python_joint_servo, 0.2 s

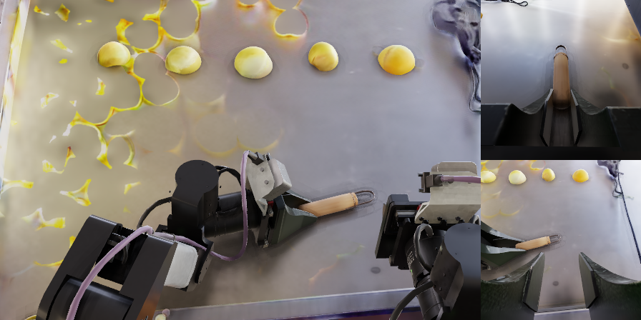R joints -5 80 32 35 -5 -1, 412 -228 149, 98 1 -22, 1 -100 0, 48. L joints -20 146 82 58 55 5, 488 -117 19, 26 -96 -6, -97 -26 -1, 23. Camera -1 1 852, 57 -2 -82, -1 -100 2
right.servo_j([-0.081, 1.391, 0.557, 0.615, -0.083, -0.017])
right.gripper.move(0.048)
left.servo_j([-0.355, 2.552, 1.435, 1.019, 0.952, 0.087])
left.gripper.move(0.023)

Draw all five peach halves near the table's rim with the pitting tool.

right.gripper.move(0.047)
left.servo_j([-0.354, 2.481, 1.421, 1.003, 0.952, 0.065])
left.gripper.move(0.000)
